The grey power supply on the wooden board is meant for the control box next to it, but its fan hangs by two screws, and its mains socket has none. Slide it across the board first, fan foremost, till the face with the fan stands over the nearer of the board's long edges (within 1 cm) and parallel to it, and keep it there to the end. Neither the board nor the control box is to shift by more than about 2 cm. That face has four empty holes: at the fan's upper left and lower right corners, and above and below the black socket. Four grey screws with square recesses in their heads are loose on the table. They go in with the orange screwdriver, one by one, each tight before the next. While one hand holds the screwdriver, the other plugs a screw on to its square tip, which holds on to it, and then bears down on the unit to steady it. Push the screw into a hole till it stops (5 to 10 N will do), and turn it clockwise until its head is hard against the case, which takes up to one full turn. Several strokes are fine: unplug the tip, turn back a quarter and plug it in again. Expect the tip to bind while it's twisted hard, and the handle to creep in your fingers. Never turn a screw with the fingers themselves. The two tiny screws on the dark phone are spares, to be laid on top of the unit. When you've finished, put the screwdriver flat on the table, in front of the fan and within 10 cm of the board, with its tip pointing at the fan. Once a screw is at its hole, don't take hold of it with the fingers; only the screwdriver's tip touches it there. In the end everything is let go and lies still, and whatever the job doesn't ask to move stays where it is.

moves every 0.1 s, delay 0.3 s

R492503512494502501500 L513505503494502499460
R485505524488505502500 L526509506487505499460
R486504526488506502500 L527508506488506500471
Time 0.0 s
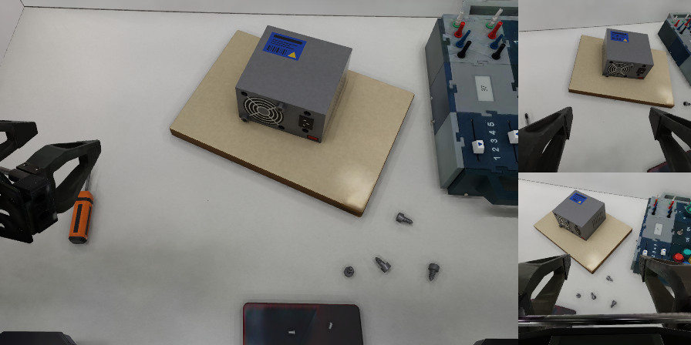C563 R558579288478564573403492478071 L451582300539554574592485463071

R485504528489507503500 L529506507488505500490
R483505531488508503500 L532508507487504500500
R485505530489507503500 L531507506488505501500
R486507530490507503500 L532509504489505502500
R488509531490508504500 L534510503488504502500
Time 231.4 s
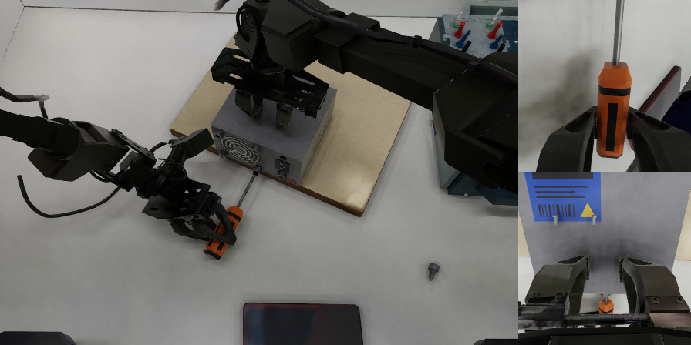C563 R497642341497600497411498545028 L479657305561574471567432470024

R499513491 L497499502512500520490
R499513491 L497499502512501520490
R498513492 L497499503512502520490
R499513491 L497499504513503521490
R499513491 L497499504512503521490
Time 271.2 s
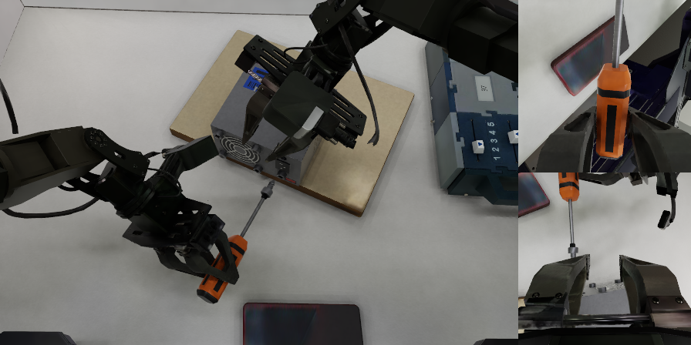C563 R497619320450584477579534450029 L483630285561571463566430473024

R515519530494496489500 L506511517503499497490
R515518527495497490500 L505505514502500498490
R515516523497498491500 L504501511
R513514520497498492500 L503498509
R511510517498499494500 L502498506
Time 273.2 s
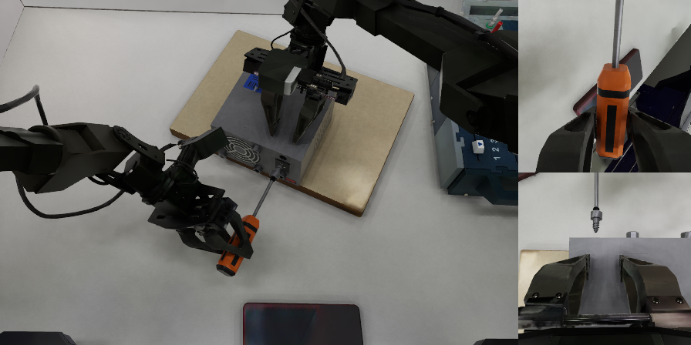C563 R505642337480588456590498456029 L486641295565569468563428472024

R503496505 L501497502
R503496505 L500498502
R503496505 L501497502
R503496505 L501497502
R503496505 L501497502
R503496505 L500498501
R503496505 L501498501
R502496505 L501498501
R502497504 L501497501
R500497502 L501497501
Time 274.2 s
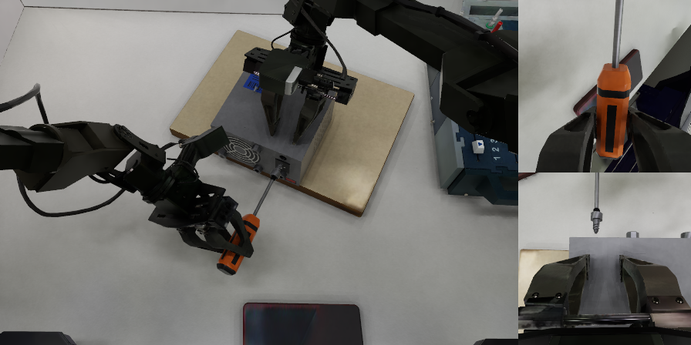C563 R506642337480588456590499456029 L486641296565569468563428472024

R498496500 L501498502
R497497499 L501498502
R497497499 L501498502
R497497499 L501498502
R497497498 L500498501
R497497498 L501498501
R498497498 L501498500
R497497499 L500498501
R497497499 L501498503502500499490
R497497498 L502497505
R497497498 L502497505
R498497498 L501498503
R498497498 L499499501
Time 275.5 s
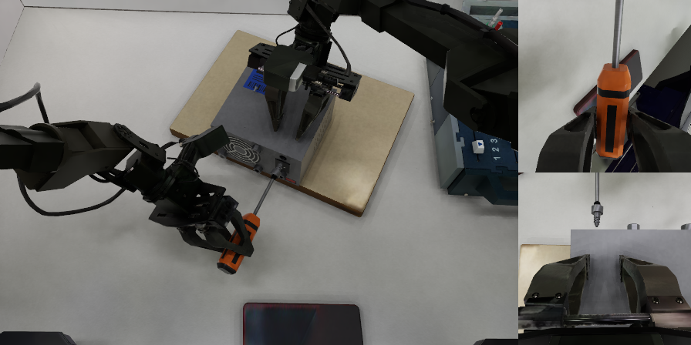C563 R507642339480588458590499456029 L487641296565569468563428472024

R498497498 L499501499
R497497498
R497497498
R498497498 L499501498
R498497498 L498501499
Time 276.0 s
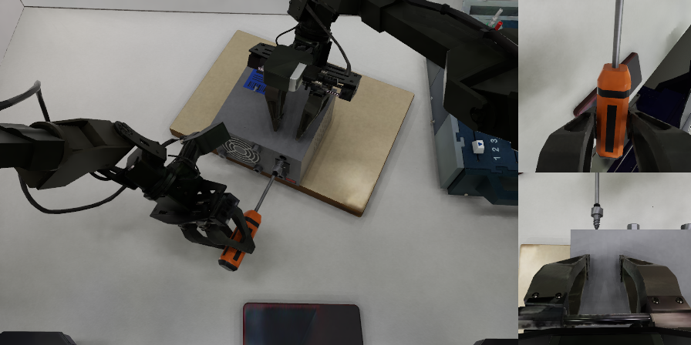C563 R507642339480588458590500456029 L487641297565569469563428471024

R498497498 L498500498
R498497498 L499500498
R498497498 L499500498
R498497498 L499500498
R497498498 L499500498
R498498499 L499500498
R498499499 L499500498
R498498499 L499500498
R498499499
R498498499
R498499499
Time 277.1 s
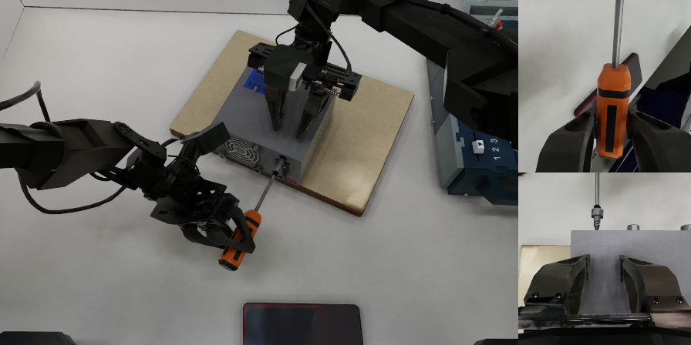C563 R507641339480588458590499456029 L487641297565569469563428470024

R498499499
hold
hold
hold
hold
R498499499
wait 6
R500505501 L500501501
R500509501 L501501502
R501509500 L501501503
R501512497 L501501502
R501514495 L501501503
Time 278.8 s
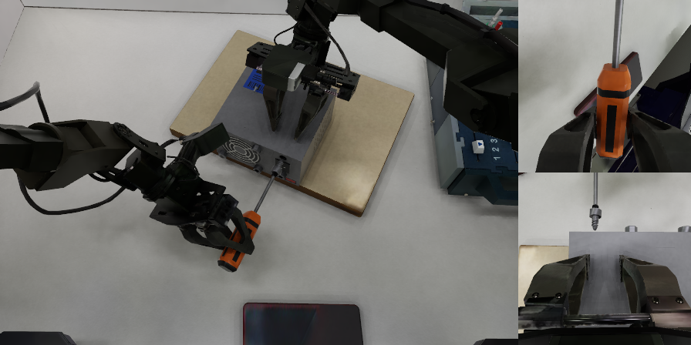C563 R506641339479589459590500456029 L487641296565569469562428470024

R500515495 L501501504
R500516495 L502500505
R500515493 L502501505
R499515490497500499500 L502501507
R499516490497500499500 L503501506
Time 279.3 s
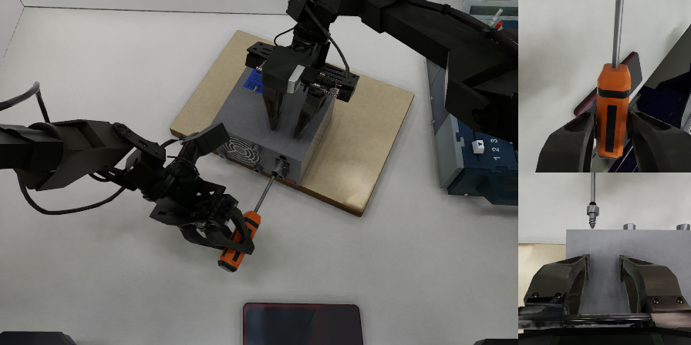C563 R506642339478589460589502455030 L487641296565569469562428470024

R499515491496499498500 L503501506
R500516492496499498500 L502501504
R499516492496499498500 L502501504
R499516492496499498500 L502501503
R499516492496499498500 L502501503
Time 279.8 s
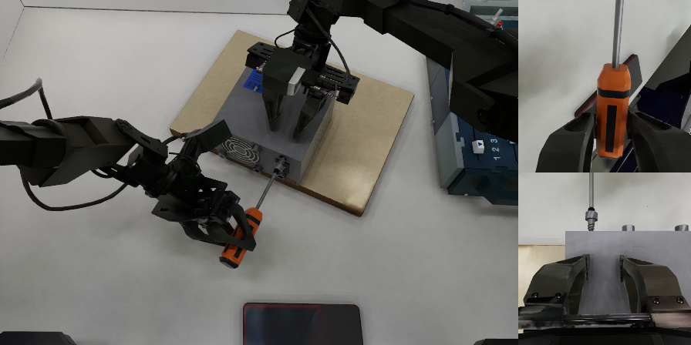C563 R505642339477589461589503454030 L487641298565569469562428470024

R499516492496499498500 L502500503
R499516492496499498500 L501501502
R499516492496499498500 L501501503
R499516492496498498500 L501501502
R499514493497498498500 L501501503
R499514493497499498500 L501501502
R500514494497499498500 L501501502
R500515493497499498500 L502500503
R500514493497499498500 L501500503
R500515493497499498500
R500515493497499498500
R500515493497499498500
R500515493497499498500
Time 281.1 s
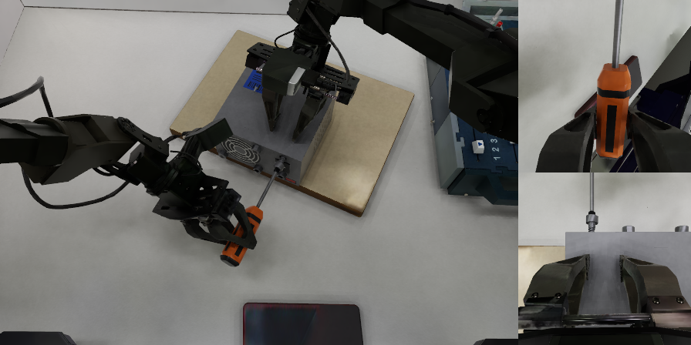C563 R505642339477589461589503454030 L488641298565569469562428470024

R500514493497499498500
R500515493497499498500
R500515493497499498500
R500514493497499498500
R500515493497499498500 L501500501
R500515493497499498500 L502500503
R500515493497499498500 L502499504
R500515493497499498500 L503499505
R500515493497499498500 L502500504
R500515493497499498500 L503499505
R500515493497499498500 L502500504504499507490
R500515493497499498500 L502500504508499514490
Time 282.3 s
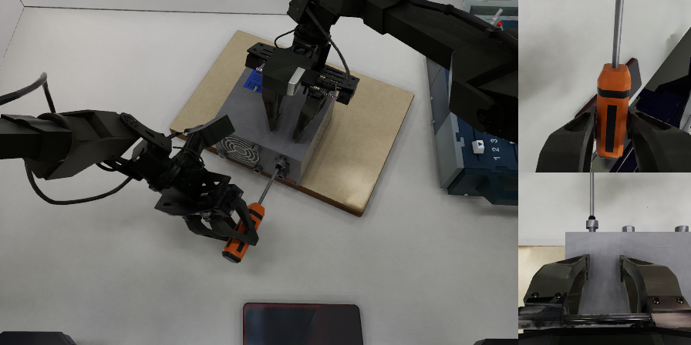C563 R505642339477589461589503454030 L488641300565569468562428471024

R500515493497499498500 L502499504511499519490
R500515493497499498500 L501499503512501520490
R500515493497499498500 L500499503512501520490
R500515493497499498500 L500499503512501520490
R500515493497499498500 L500498504512501520490
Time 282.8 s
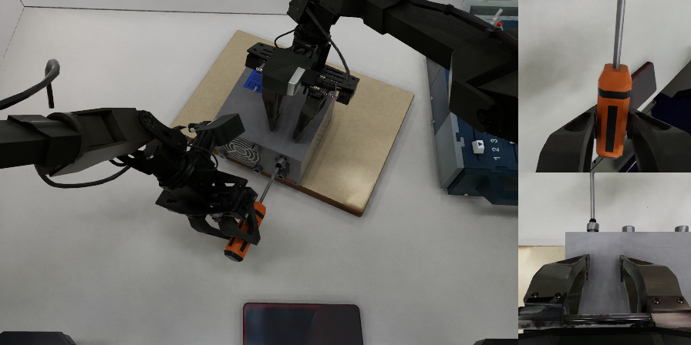C563 R505642339477589461589503454030 L489641300552581473574442467024

R500515493497499498500 L499499503512502520490
R500515493497498498500 L499499503513503520490
R500515493497499498500 L499499503513503520490
R500515493497499498500 L499498503512502520490
R500515493497499498500 L500499503512502520490
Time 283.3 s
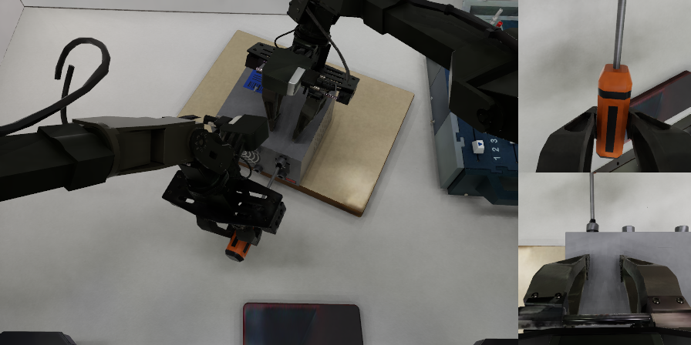C563 R505642339477589461589503454030 L490641300524596487588473461024

R500515493497499498500 L500499503511503520490
R500515493497499498500 L499499503511503521490
R500515493497499498500 L500498503511502521490
R500515493497499498500 L500498503512502521490
R500515493497499498500 L500498503512502520490
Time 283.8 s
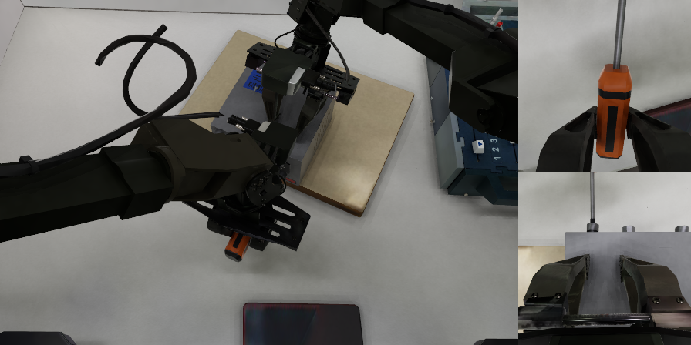C563 R505642339477589461589503454030 L491641299493600502591507459024

R500515493497499498500 L501498503512502520490
R500515493497499498500 L500498502511502521490
R500515493497499498500 L500497501511502521490
R500515493497499498500 L500498501511502521490
R500515493497499498500 L500498501512501520490
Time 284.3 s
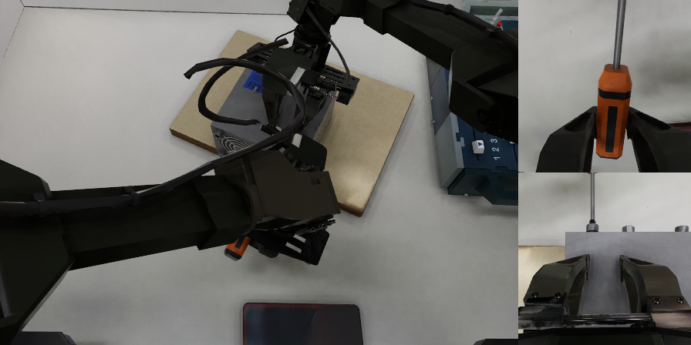C563 R505642339477589461589503454030 L492642299462591516583541462024

R500515493497499498500 L500497501512501521490
R500515493497499498500 L501497501511501521490
R500515493497499498500 L499497497508501514490
R500515493497499498500 L497497492504502506490
R500515493497498498500 L496497488
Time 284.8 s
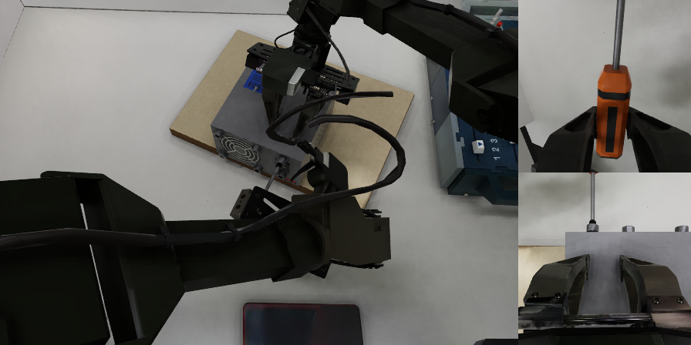C563 R505642339477589461589503454030 L492643299436571529564570470024

R500515493497499498500 L495497487
R500515493497499498500 L496497486498501493490
R500515493497499498500 L497496489495501485490
R500515493497499498500 L499495493493501479490
R500515493497499498500 L499495497492501479490
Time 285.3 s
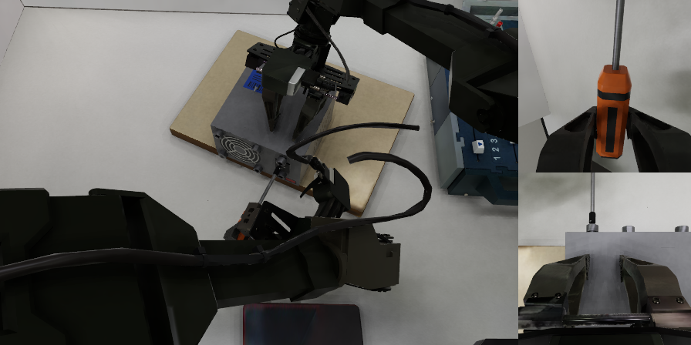C563 R505642339477589461589503454030 L491645296430565531558576472024

R500515493497498498500 L498496500492500479490
R500515493497499498500 L498497500491500479490
R500515493497499498500 L499497500491500479490
R500515493497499498500 L499497500491500479490
R500515493497499498500 L498498499491500479490
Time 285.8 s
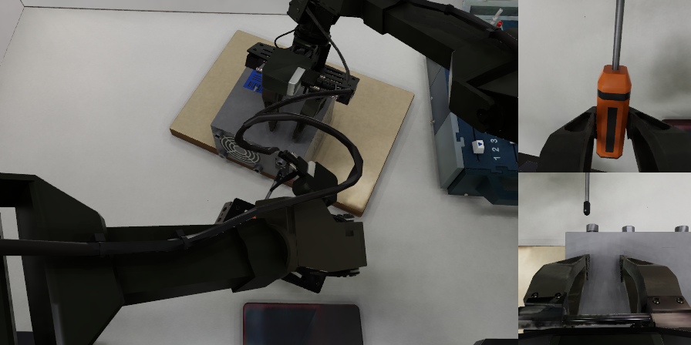C563 R505642339477589461589503454030 L490643294453585522577552463024

R500515493497499498500 L499498499492499479490
R500515493497499498500 L499498499492499479490
R500515493497499498500 L499498499491500479490
R500515493497499498500 L499499499491499479490
R500515493497499498500 L499499498491499479490
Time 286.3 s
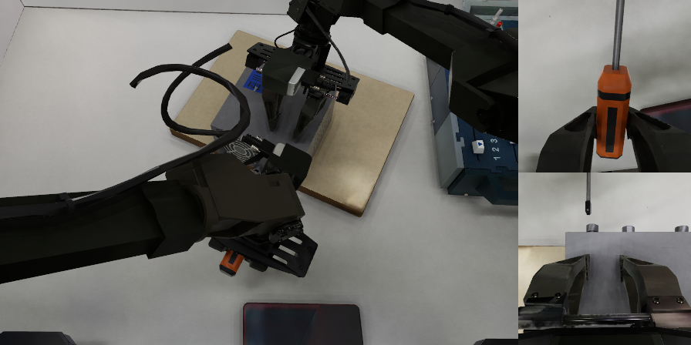C563 R505642339477589461589503454030 L490642294482598508588520458024

R500515493497499498500 L500499498491499479490
R500515493497499498500 L500499498491498479490
R500515493497499498500 L500499498491498480490
R500515493497499498500 L500499498490498480490
R500515493497499498500 L500499497490498480490
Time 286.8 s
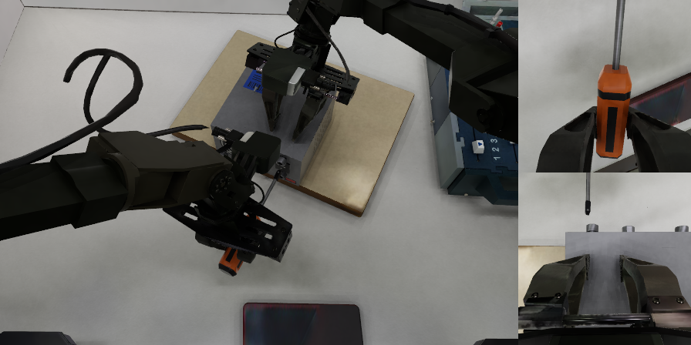C563 R505642339477589461589503454030 L489641295514599492588484456024

R500515493497499498500 L500500497490497480490
R500515493497499498500 L500501496489498480490
R500515493497499498500 L499502495488498480490
R500515493497499498500 L499502495488498480490
R500515493497499498500 L499502494488498480490
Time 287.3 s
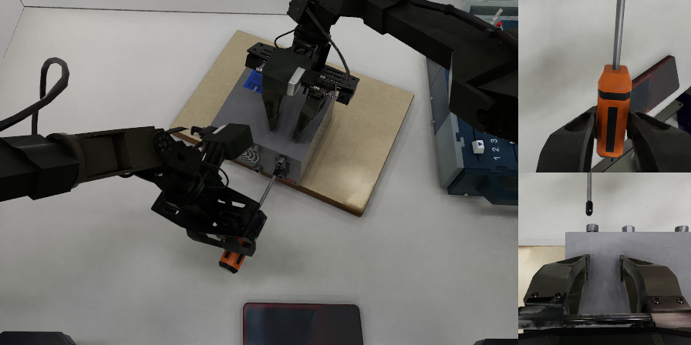C563 R505642339477589461589503454030 L488640296544588480578452460024

R500515493497499498500 L501501497491499488490
R500515493497499498500 L502501500495499495490
R500515493497499498500 L503501501
R500515493497499498500 L503500501
R500515493497499498500
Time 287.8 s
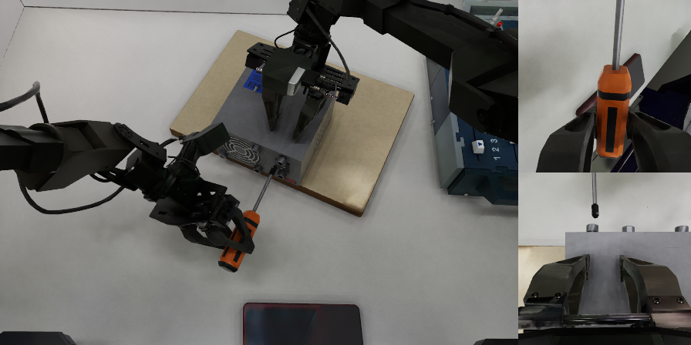C563 R505642339477589461589503454030 L487641297565570470564429471024

R500515493497499498500
R500515493497499498500
R500515493497499498500
R500515493497499498500
R500515493497499498500
R500515493497499498500
R500515493497499498500
R500515493497499498500
R500515493497499498500
R500515493497499498500
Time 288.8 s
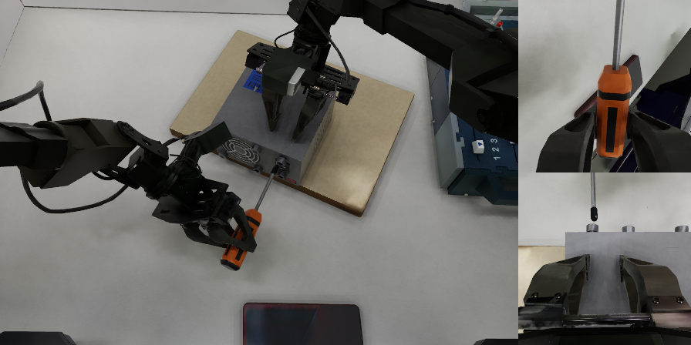C563 R505642339477589461589503454030 L488641297565569469563428471024

R500515493497499498500
R500515493497499498500 L499499501498501499490
R500515493497499498500 L498498502496502498490
R500515493497499498500 L498499502496502499490
R500515493497499498500 L497499503
R500515493497499498500 L497500503
R500515493497499498500 L497500503
R500515493497499498500 L497500504
R500515493497499498500 L497500504
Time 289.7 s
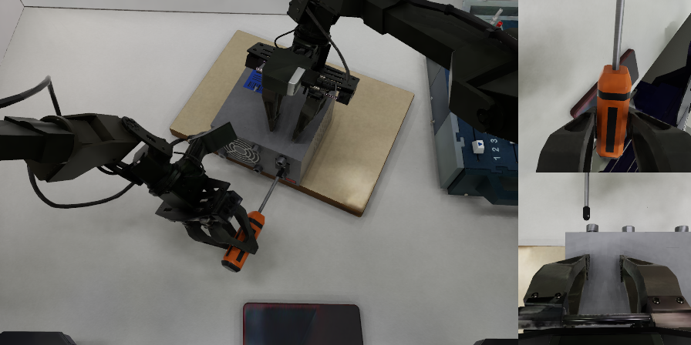C563 R505642339477589461589503454030 L488641297565567464560426471024

R500515493497499498500 L497500503
R500515493497499498500 L497500503
R500515493497499498500 L497500503
R500515493497499498500 L498500503
R500515493497499498500 L499500502
R500515493497499498500
R500515493497499498500
R500515493497499498500
R500515493497499498500
R500515493497499498500
R500515493497499498500
R500515493497499498500
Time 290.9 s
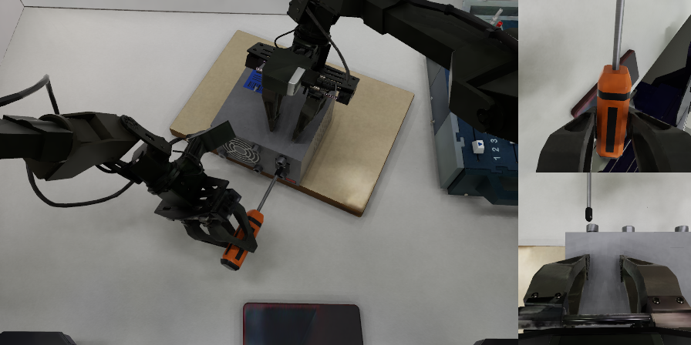C563 R505642339477589461589503454030 L488641297565567464561426471024

R500515493497499498500
R500515493497499498500
R500515493497499498500 L500500501
R500515493497499498500 L501500503501500499490
R500515493497499498500 L501500504
R500515493497499498500 L502499503
R500515493497499498500 L502499504
R500515493497499498500 L502499504
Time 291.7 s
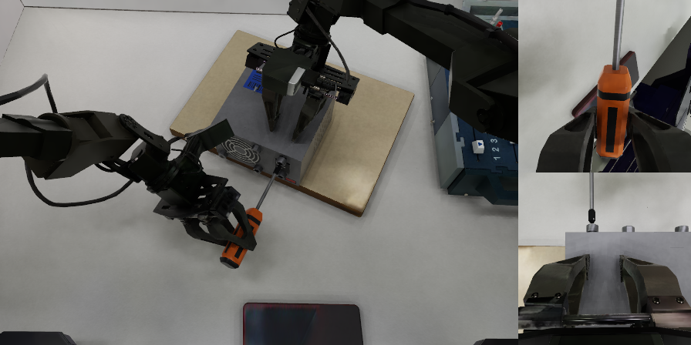C563 R505642339477589461589503454030 L488641298565567464561426472024

R500515493497499498500 L502500503
R500515493497499498500 L502500503
R500515493497499498500 L502500502
R500515493497499498500
R500515493497499498500
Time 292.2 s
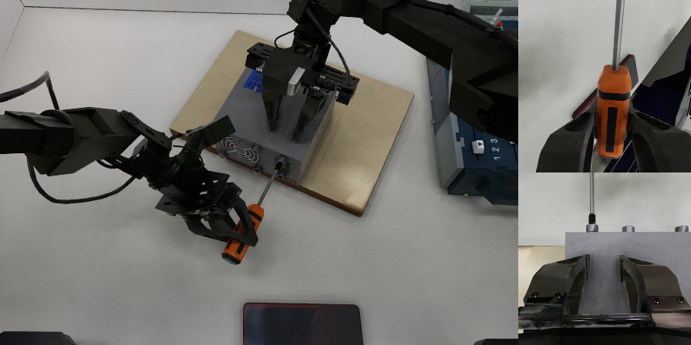C563 R505642339477589461589503454030 L488641299566567465561426472024

R500515493497499498500
R500515493497499498500
R500515493497499498500
R500515493497499498500
R500515493497499498500
R500515493497499498500
R500515493497499498500
R500515493497499498500
R500515493497499498500
R500515493497499498500
R500515493497499498500 L501500502
R500515493497499498500 L501500504
R500515493497499498500 L501500504
R500515493497499498500 L501500504
R500515493497499498500 L501500503503500507490
R500515493497499498500 L499501502506500515490
R500515493497499498500 L499500502510500519490
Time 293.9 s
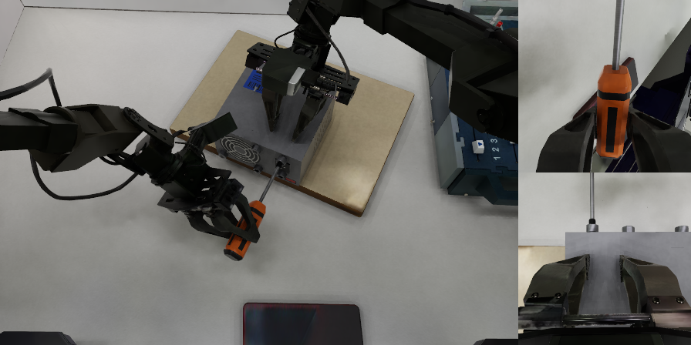C563 R505642339477589461589503454030 L489641301566567465561426472024

R500515493497499498500 L498501503511500520490
R500515493497499498500 L498501502512501520490
R500515493497499498500 L498500503512501520490
R500515493497499498500 L497500503512501521490
R500515493497499498500 L497500503512502521490
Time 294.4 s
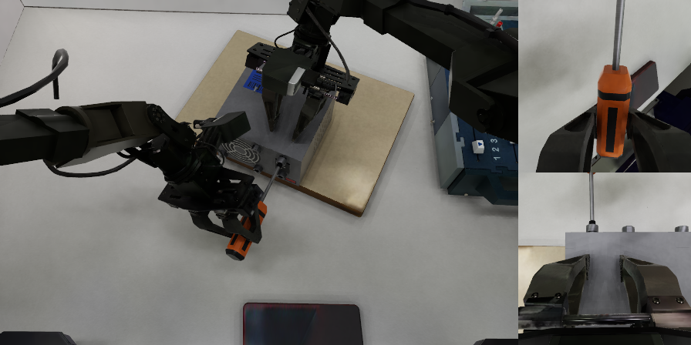C563 R505642339477589461589503454030 L490641300549583472576444467024

R500515493497499498500 L497500504512502521490
R500515493497499498500 L497500503512502521490
R500514493497499498500 L497499504512503521490
R500515493497499498500 L497500503511503521490
R500515493497499498500 L497500504511502521490
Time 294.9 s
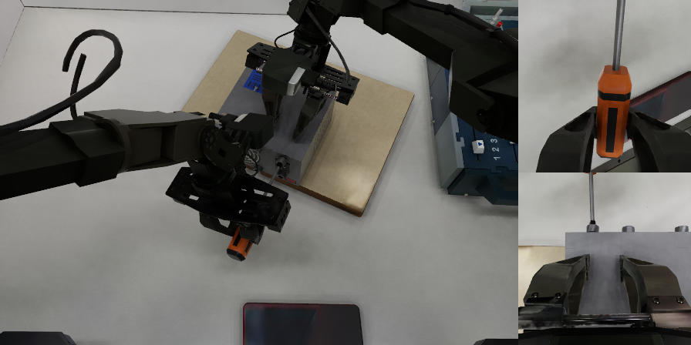C563 R505642339477589461589503454030 L491641300520597486589476461024

R500515493497499498500 L497500504511502521490
R500515493497499498500 L497500504511502521490
R500515493497499498500 L497500503511502522490
R500515493497499498500 L498499504511502521490
R500515493497499498500 L498499504512502522490
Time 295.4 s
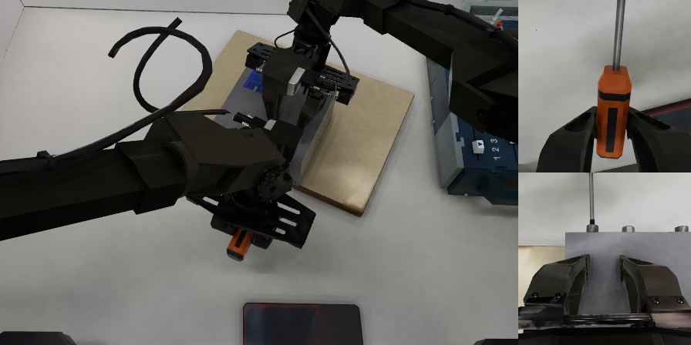C563 R505642339477589461589503454030 L492641299489599500591510459024

R500515493497499498500 L498499504512502522490
R500515493497499498500 L498499504511502521490
R500515493497499498500 L498498504511502521490
R500515493497499498500 L498499503511501521490
R500515493497499498500 L498498503512501522490
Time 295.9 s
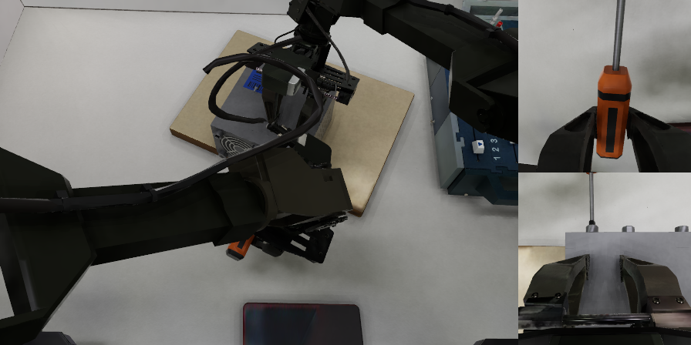C563 R505642339477589461589503454030 L492642299458590515582544463024

R500515493497499498500 L498498503511501522490
R500515493497499498500 L497498499508501515490
R500515493497499498500 L495498495504502507490
R500515493497499498500 L493499491502501503490
R500515493497499498500 L492499488
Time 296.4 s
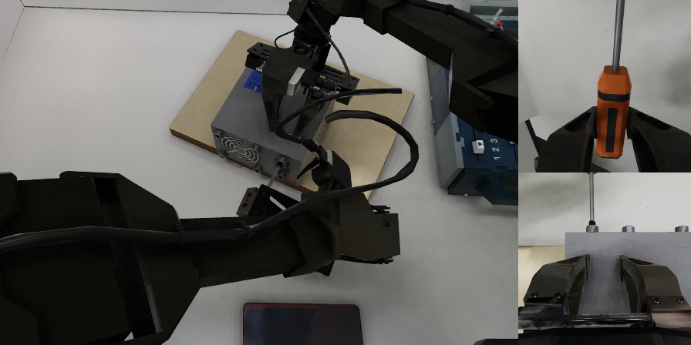C563 R505642339477589461589503454030 L493643299434570526564571471024

R500515493497499498500 L493499488498501494490
R500515493497499498500 L494497490495501486490
R500515493497499498500 L496495496493501481490
R500515493497499498500 L496496500492500480490
R500515493497499498500 L495497503492499480490
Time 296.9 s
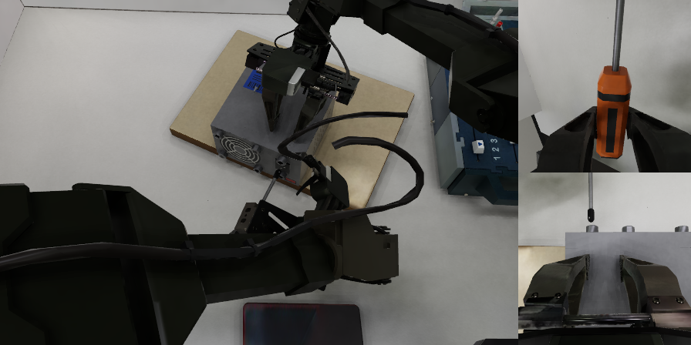C563 R505642339477589461589503454030 L491644295434571526564571469024

R500515493497499498500 L495497503492499480490
R500515493497499498500 L496498502491500480490
R500515493497499498500 L496498503491499480490
R500515493497499498500 L496499502491499480490
R500515493497499498500 L496499501492499480490
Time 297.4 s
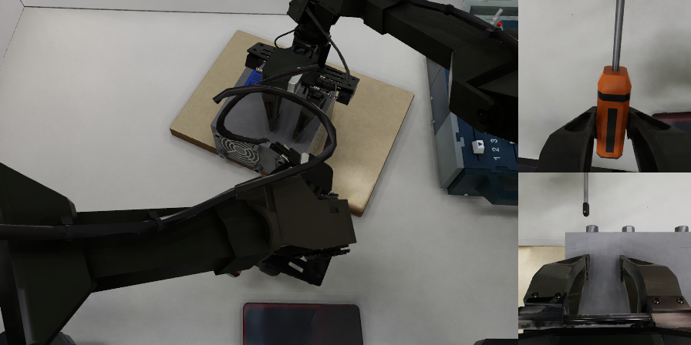C563 R505642339477589461589503454030 L491643294460591515582542461024

R500515493497499498500 L496499501492499480490
R500515493497499498500 L496499500491499480490
R500515493497499498500 L496500501491499480490
R500515493497499498500 L496501500491498481490
R500515493497499498500 L496501500491498481490
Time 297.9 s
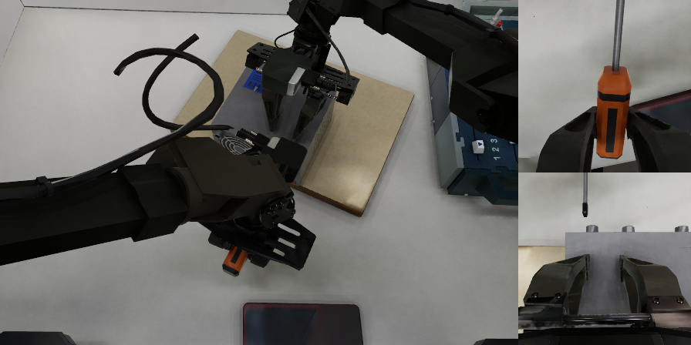C563 R505642339477589461589503454030 L491641294491600500590508456024

R500515493497499498500 L497501499490498480490
R500515493497499498500 L497500499490498480490
R500515493497499498500 L497500499490497480490
R500515493497499498500 L497501498490497480490
R500515493497499498500 L497501497489497481490
